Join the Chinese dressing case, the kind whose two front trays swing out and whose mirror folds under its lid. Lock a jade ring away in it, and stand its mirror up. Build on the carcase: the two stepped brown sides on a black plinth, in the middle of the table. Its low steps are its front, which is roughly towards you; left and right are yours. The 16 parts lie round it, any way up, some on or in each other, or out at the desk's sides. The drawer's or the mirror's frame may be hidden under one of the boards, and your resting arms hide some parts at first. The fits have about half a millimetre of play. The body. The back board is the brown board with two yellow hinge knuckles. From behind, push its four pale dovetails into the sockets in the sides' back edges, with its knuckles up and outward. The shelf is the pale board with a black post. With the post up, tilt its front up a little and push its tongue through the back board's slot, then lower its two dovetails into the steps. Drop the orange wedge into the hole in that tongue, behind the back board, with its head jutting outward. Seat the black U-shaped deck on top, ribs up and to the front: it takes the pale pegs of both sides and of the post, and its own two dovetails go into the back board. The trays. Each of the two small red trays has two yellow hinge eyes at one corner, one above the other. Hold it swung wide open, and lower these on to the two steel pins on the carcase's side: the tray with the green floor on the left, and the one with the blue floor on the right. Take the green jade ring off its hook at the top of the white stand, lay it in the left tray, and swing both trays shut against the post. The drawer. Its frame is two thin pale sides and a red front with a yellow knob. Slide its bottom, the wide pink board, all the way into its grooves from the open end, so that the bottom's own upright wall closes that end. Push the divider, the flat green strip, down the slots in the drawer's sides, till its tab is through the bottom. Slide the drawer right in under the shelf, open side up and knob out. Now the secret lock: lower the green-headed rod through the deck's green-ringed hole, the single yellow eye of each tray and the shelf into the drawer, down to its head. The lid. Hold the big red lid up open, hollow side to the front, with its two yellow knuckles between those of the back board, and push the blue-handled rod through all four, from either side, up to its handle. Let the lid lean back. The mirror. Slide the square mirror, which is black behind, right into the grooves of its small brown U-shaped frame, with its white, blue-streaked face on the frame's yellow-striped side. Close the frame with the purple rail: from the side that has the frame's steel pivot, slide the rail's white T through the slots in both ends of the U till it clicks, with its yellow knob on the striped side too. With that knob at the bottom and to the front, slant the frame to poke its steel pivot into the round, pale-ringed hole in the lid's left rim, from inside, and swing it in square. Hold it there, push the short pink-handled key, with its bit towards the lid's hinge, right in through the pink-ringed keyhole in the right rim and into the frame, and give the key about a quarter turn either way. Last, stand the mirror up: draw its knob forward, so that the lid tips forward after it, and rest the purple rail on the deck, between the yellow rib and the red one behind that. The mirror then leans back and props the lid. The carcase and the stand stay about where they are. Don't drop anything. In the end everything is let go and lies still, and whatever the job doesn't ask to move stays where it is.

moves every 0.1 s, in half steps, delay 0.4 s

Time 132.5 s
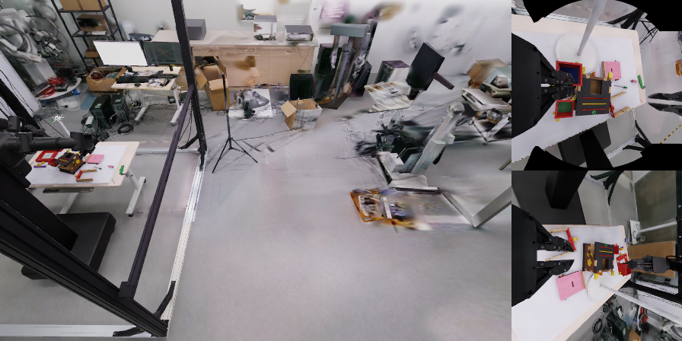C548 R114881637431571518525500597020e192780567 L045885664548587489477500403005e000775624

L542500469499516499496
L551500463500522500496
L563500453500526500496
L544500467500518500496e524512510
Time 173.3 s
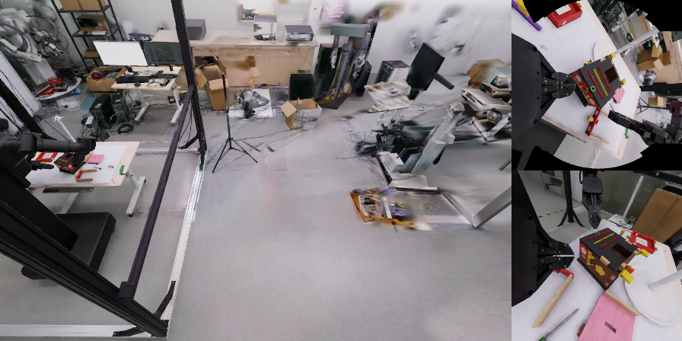C548 R091905631432573491559561553004e179809588 L046903628546572553568510427000e000818573

R523514500524476504505
R523514500524476504500
R523516497523476503505
R523516497523476503500
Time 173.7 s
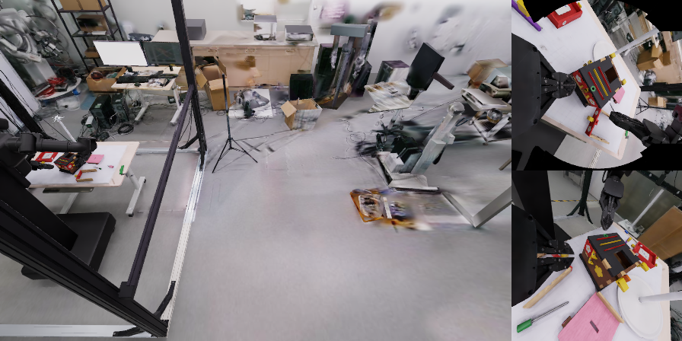C548 R094907633431572492544551574009e181807586 L046903628546572553568510427000e000818573

R523516500524474504500
R523516500524474504500
R523516500523476506500
R523516500523476506500e496516490
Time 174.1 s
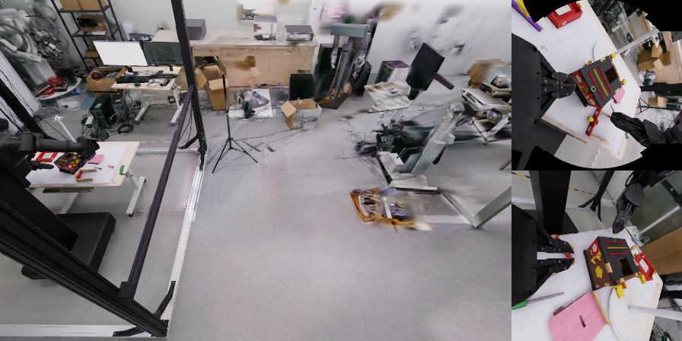C548 R100910634430571493526535590014e182807583 L045903628546572553568510427000e000818573

R523516500521478504506
R516512501518482504506
R511510503516484501505
R510508504514486503500
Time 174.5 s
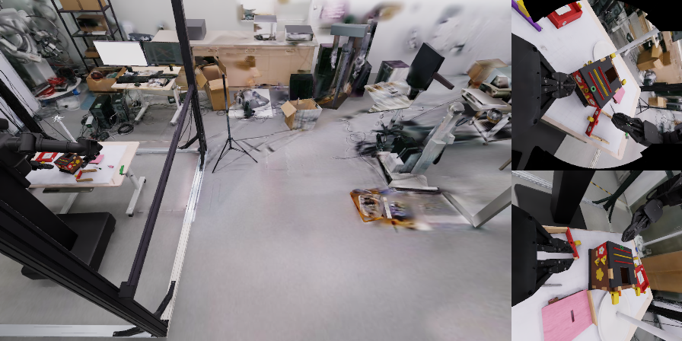C548 R104912634430571492509520598015e181808582 L045903628546572553568510427000e000818573

R508506503513486504500
R513508501513486501500
R508508500511488503500
R503504500506494503500
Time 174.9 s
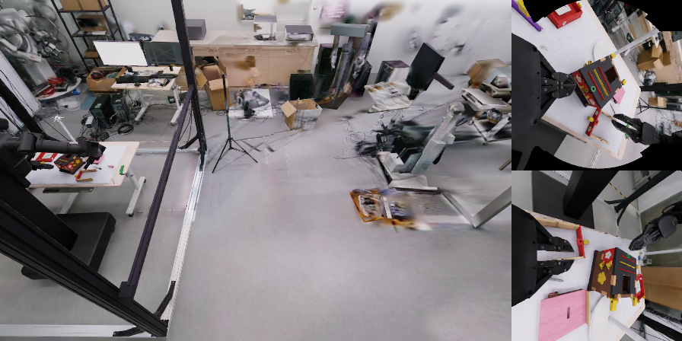C548 R107914635429570492497507600020e180811582 L045903628546572553568510427000e000818573

hold
R496500499
R496500499
R496500499
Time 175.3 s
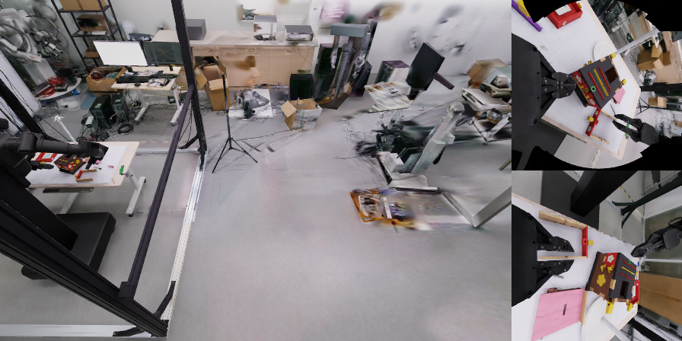C548 R110915636429570492489500599020e179812583 L045903628546572553568510427000e000818573

hold
hold
hold
hold
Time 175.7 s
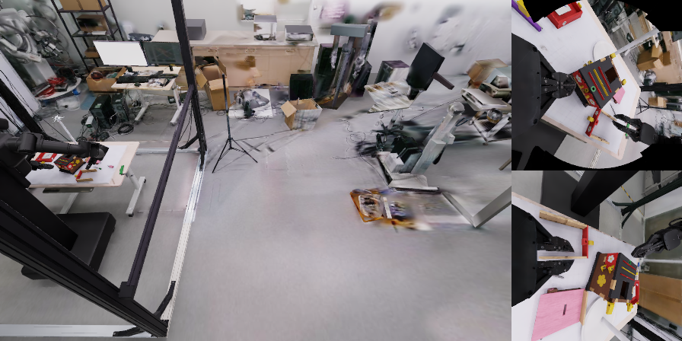C548 R109915636429570492489500599020e178813583 L045903628546572553568510427000e000818573

R483516497
R470528496
R466530494
R484516496
R489514497
R487516499500502497500
R484518499
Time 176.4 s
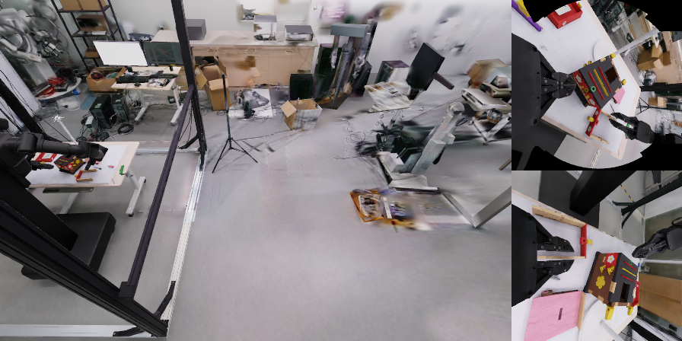C548 R104919635429569492488500599020e177815584 L045903628546572553568510427000e000818573

R487510499
R490510499
R493510499
R492512497
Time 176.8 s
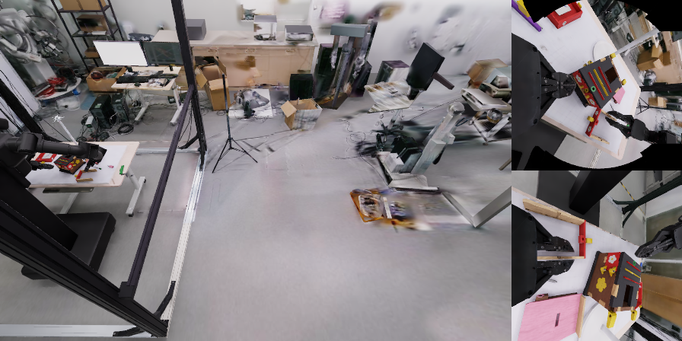C548 R102922635429570492489500599020e175817584 L045903628546572553568510427000e000818573

R490512499
R493510499
R496506499500500500479
R501504499500500500479
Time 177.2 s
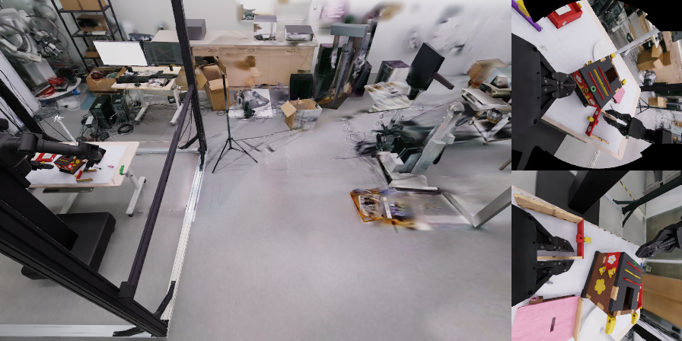C548 R100924635429570492489500599020e173819585 L045903628546572553568510427000e000818573

R500502500500500500487
R500500500500500500493
R500500500500500500493
R500502500500500500493
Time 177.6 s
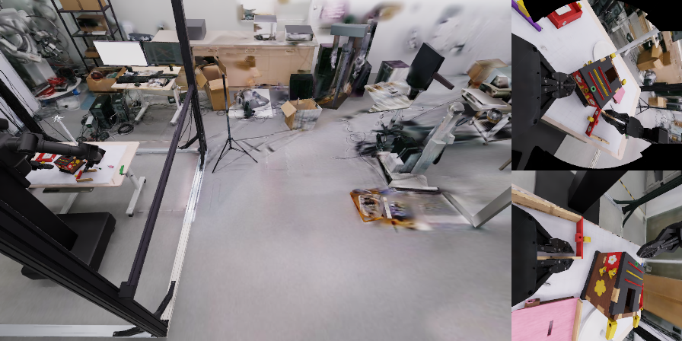C548 R099925634429570492489500599007e173820585 L045903628546572553568510427000e000818573

hold
hold
hold
hold
R501470501 L513464507497504506514
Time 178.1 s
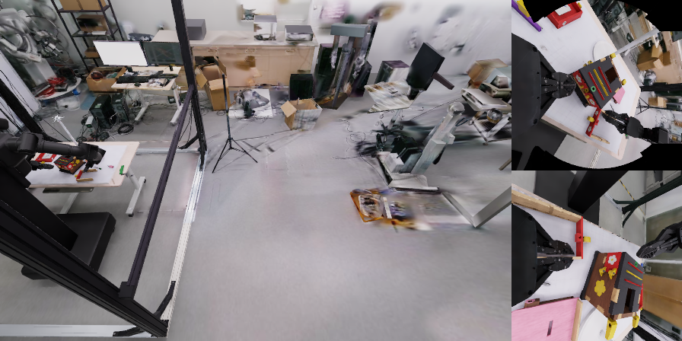C548 R099925634429570492489500599007e173819585 L045903628546572553568510427000e000817574

R500440503 L527428515493508510508
R492408523503492500493 L545396534494512509512
R485396541506486500493 L545396537494512509507
R479386558508484503493 L543396537497512508512
R480388559507484501493 L541398538497512508509
R476390561508484500493 L545406545496512510512e568506593
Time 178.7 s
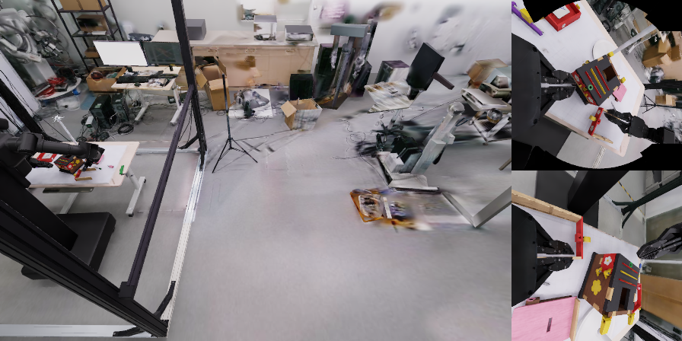C548 R098914635430571488485501599007e177814586 L049891628542580544563510423010e000817582

R473390561508484500493 L547416555494512511509e580492602
R468408552507486501493e487496527 L545436556493512510513
R462426547507486501493e480506528 L540452559493510510509
R461440537504488501493 L536464552493510510506
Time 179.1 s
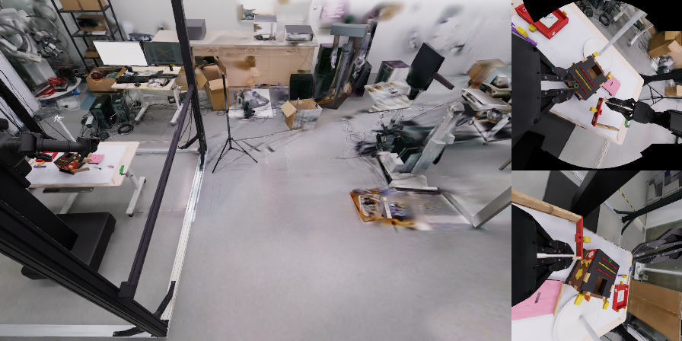C548 R095896643432571483474498597007e178809589 L055876633538585536556510418020e000816597

R455448537504488501493 L523478534499506507500
R449450540506488503493 L509490514e504468521
R446454537504488501493 Le492474509
R468468527504494501493 L497498503
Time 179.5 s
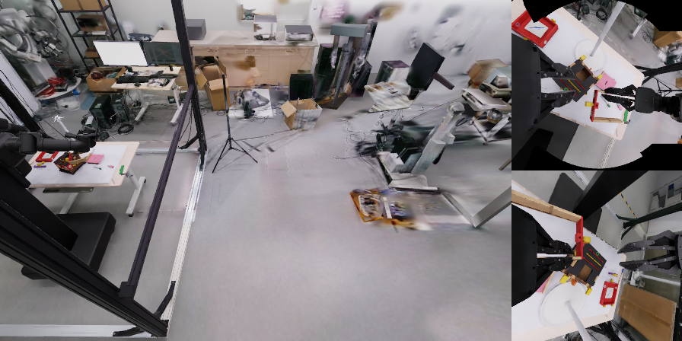C548 R088881651434572478464496593007e175807595 L063866642535590528549508413032e000812613

R470474524504496501493
R475480520503494500493
R469476517503494500493
R476480516503496500493 Le493482504
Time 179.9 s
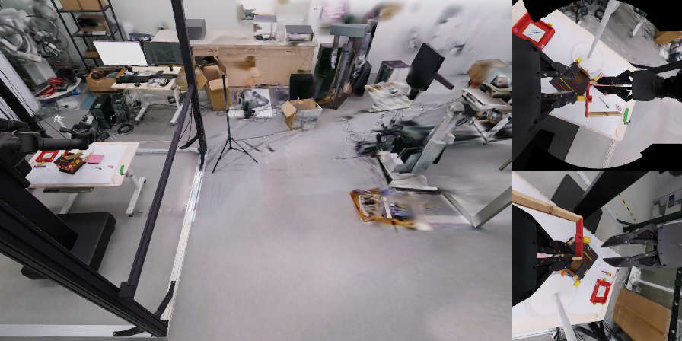C548 R079874657436572475458494590007e169808603 L064865644533590528548509413032e000807618

R482484513 Le492480506
R487488510500496500493
R489490509
R489490509503496500493
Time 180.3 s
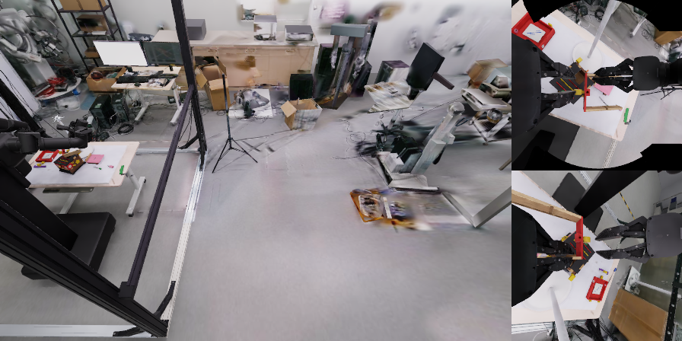C548 R074870661437573474455493589007e166809607 L065865644534590527548508413032e000807618

R489490506
R487490507
R493492504
R497496503 Le494488503
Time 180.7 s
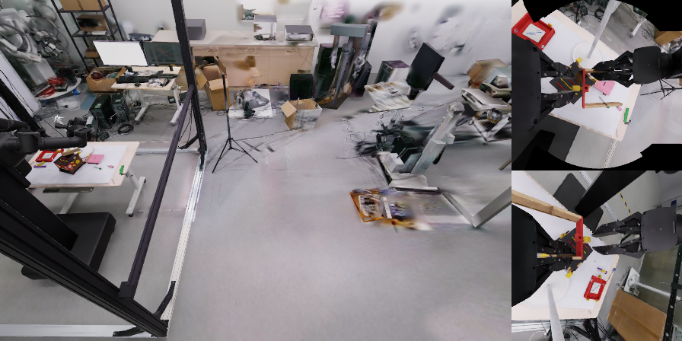C548 R071869662438573472452492588007e163809609 L064865644534590528548509413032e000805618

Le494488503
hold
hold
hold
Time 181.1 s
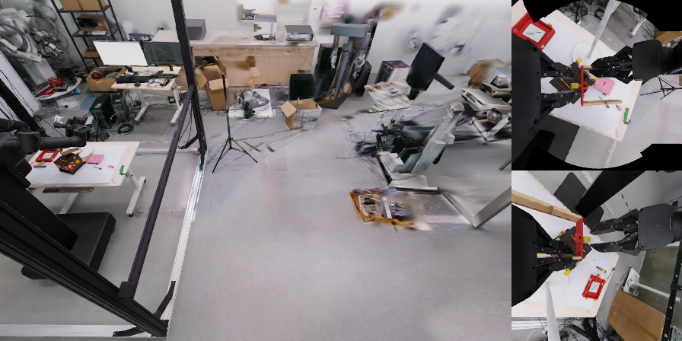C548 R070868663438573473452492587007e162808610 L065865644534590527548508413032e000804618

L506512503
L509522506499500499500
L510526501
L510522501
L508516500497502500500
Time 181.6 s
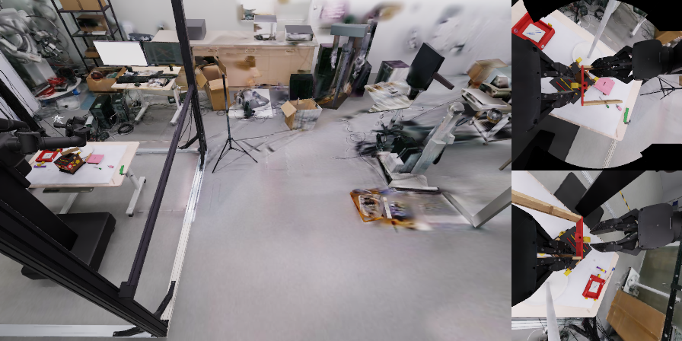C548 R070868663438573473452492587007e162808610 L065865645534590528548510413032e000804619

L507514499
L507514501
L507516501
L507516501
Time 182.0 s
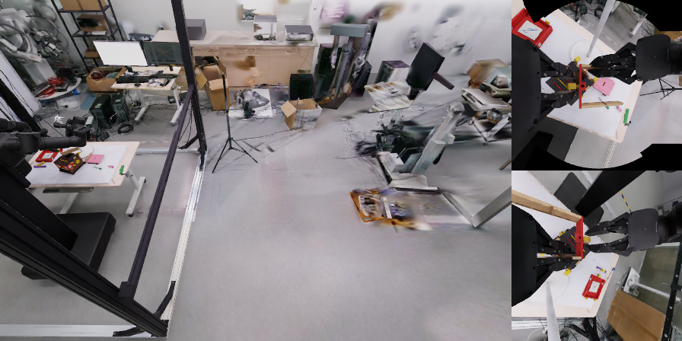C548 R070868663438573473452492587007e162808610 L066869646534590527548508413032e000806618

L504512499
L504506496499500499468
L503502497499500499468e497494503
L501500499500500500476e499492504
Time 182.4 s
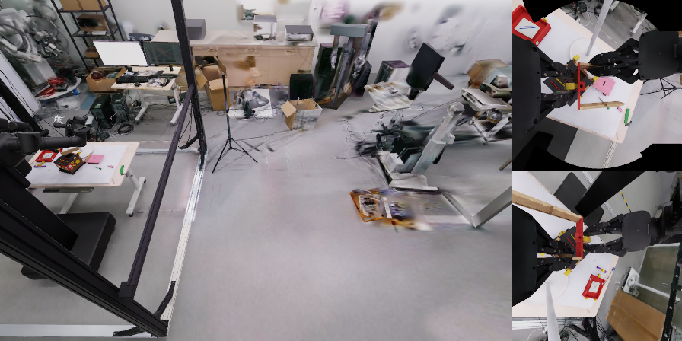C548 R070868663438573473452492587007e162808610 L067872647534590527548508413032e000807618

L500500500500500500485
L500500500500500500485
L500500500500500500485
hold
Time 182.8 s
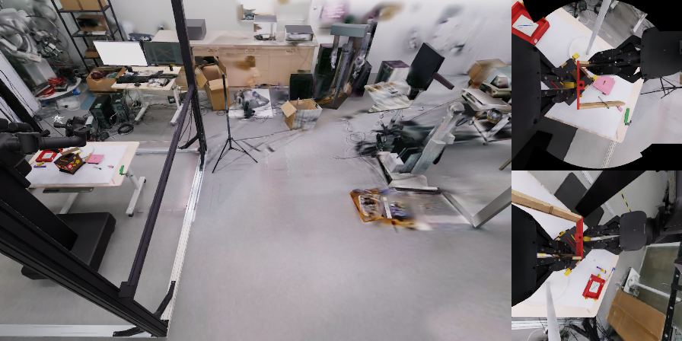C548 R070868663438573473452492587007e162808610 L068872646535590526548507412016e000807618

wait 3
R500500500500498500516
R500500500500498500516
R500500500500500500514
R501500501500500500506
hold
hold
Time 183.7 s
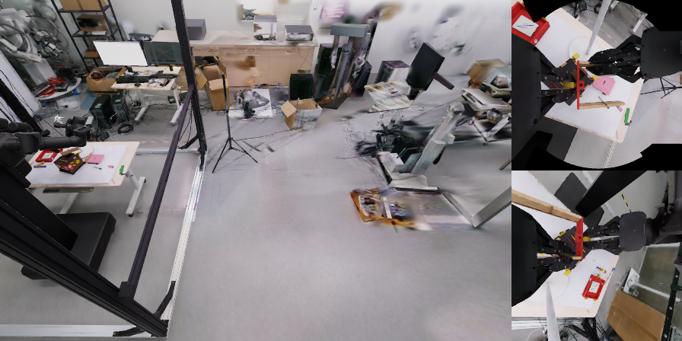C548 R070867663438573472451492587017e162808610 L068872646535590526548507412016e000806619

hold
hold
hold
hold
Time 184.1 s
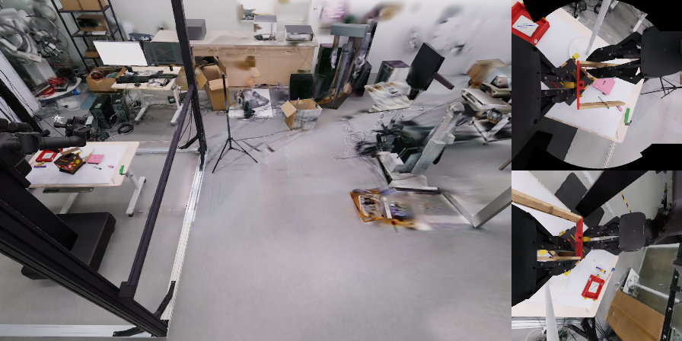C548 R071867663438573471451492587022e163807611 L067872646535590527548508413016e000807618

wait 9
R518478507 L493506490500496500490
R538456515 L483512480497492500490
R540452523 L483514475497492500490
R528470520500508497500 L476520465497486500490
R523484514497514497500 L466528449494480500490
R520486511497514497500 L463532444493480499490
R514498511496518493500 L463530444493480499490
R507508510494522492500 L462532442493480499490
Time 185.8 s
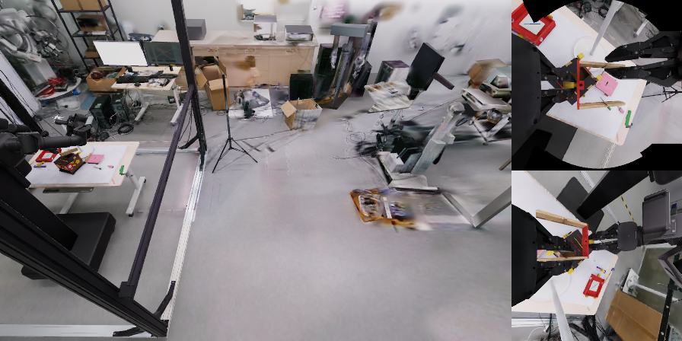C548 R077861666438574472453493588022e165805610 L064874643533590529554507416016e000809614

R504512504496520493500 L463530444493480499490
R507514504496522493500 L463530444494480500490
R506516503493524493500 L462532442494480500490
R506516503493522493500 L463530441493480499490
